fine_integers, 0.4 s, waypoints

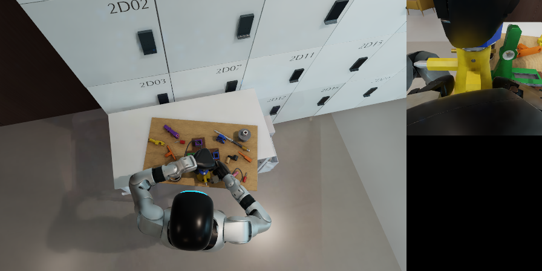R 237 -15 49, -26 90 -35, 96 28 1, 48, tips -29 55 137, -30 112 129, -55 42 57. L 233 -21 126, -31 -6 -95, 31 -95 -4, 42, tips 30 53 129, 32 103 127, 56 43 50. Camera -14 -21 1181, 36 2 -93, 8 -100 1
23736,-1509,4923,-12155,-16194,-8523,4786,-2861,5537,13697,-3034,11192,12875,-5542,4183,5669,23256,-2098,12605,30515,4934,-5012,4174,2974,5342,12918,3200,10323,12742,5629,4256,5000

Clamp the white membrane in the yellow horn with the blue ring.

23736,-1509,4924,-12154,-16195,-8522,0,-2861,5541,13696,-3035,11192,12875,-5542,4184,5668,23193,-2196,12201,30562,4840,-4978,0,2970,5360,12915,3214,10377,12752,5628,4256,4999
